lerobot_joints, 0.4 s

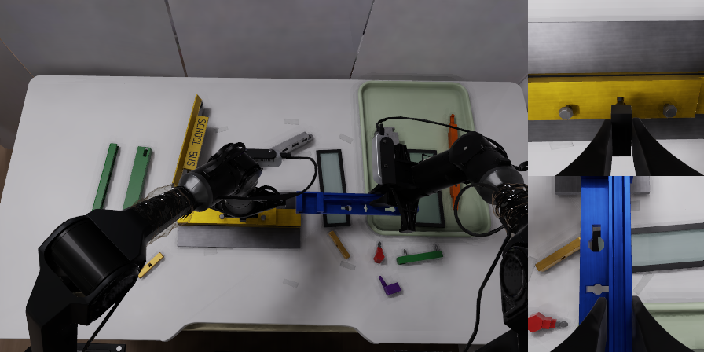R joints -3 104 -61 35 57 -114, 319 -216 110, 1 49 -87, 100 -1 1, 14. L joints -42 119 -82 0 57 -42, 295 40 74, -1 -2 -100, 0 -100 2, 12. Camera 32 2 929, 37 0 -93, 2 -100 1
{"right_j1.pos": -2.7, "right_j2.pos": 104.1, "right_j3.pos": -61.0, "right_j4.pos": 35.4, "right_j5.pos": 56.9, "right_j6.pos": -114.3, "right_grip.pos": 14, "left_j1.pos": -42.1, "left_j2.pos": 118.9, "left_j3.pos": -82.2, "left_j4.pos": 0.3, "left_j5.pos": 57.4, "left_j6.pos": -42.3, "left_grip.pos": 12}

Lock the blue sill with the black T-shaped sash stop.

{"right_j1.pos": -2.7, "right_j2.pos": 104.1, "right_j3.pos": -61.0, "right_j4.pos": 35.4, "right_j5.pos": 56.9, "right_j6.pos": -114.3, "right_grip.pos": 0, "left_j1.pos": -42.1, "left_j2.pos": 116.3, "left_j3.pos": -85.4, "left_j4.pos": 0.3, "left_j5.pos": 63.3, "left_j6.pos": -42.3, "left_grip.pos": 0}
